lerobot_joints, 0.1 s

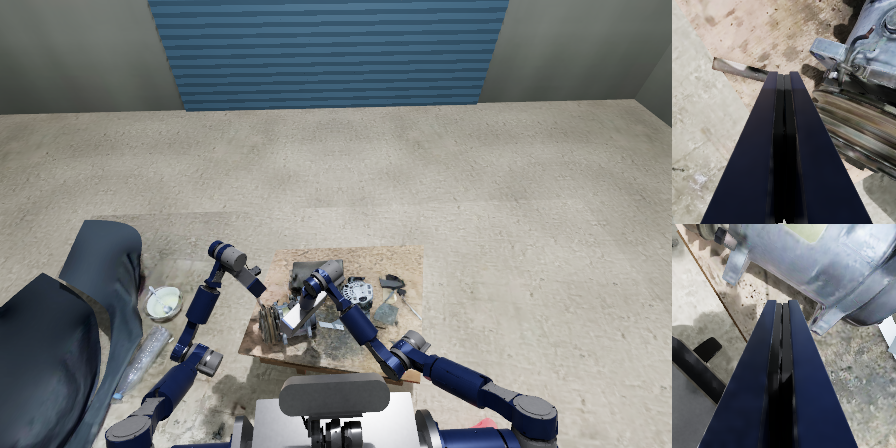R joints -40 125 66 -58 0 101 -6, 424 100 179, 17 19 -97, 74 -67 0, 0. L joints -137 -92 117 -83 -26 111 10, 559 250 184, 18 -18 -97, -71 -71 0, 0. Camera -119 6 1230, 68 -3 -73, -5 -100 0
{"right_j1.pos": -40.4, "right_j2.pos": 125.5, "right_j3.pos": 65.5, "right_j4.pos": -57.5, "right_j5.pos": -0.1, "right_j6.pos": 101.3, "right_j7.pos": -6.0, "right_grip.pos": 0, "left_j1.pos": -137.4, "left_j2.pos": -91.5, "left_j3.pos": 116.5, "left_j4.pos": -83.0, "left_j5.pos": -25.6, "left_j6.pos": 110.8, "left_j7.pos": 10.2, "left_grip.pos": 0}

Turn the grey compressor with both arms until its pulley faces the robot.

{"right_j1.pos": -43.2, "right_j2.pos": 124.6, "right_j3.pos": 64.4, "right_j4.pos": -56.5, "right_j5.pos": -0.4, "right_j6.pos": 98.2, "right_j7.pos": -6.3, "right_grip.pos": 0, "left_j1.pos": -134.5, "left_j2.pos": -91.4, "left_j3.pos": 117.3, "left_j4.pos": -82.0, "left_j5.pos": -24.1, "left_j6.pos": 107.9, "left_j7.pos": 10.6, "left_grip.pos": 0}
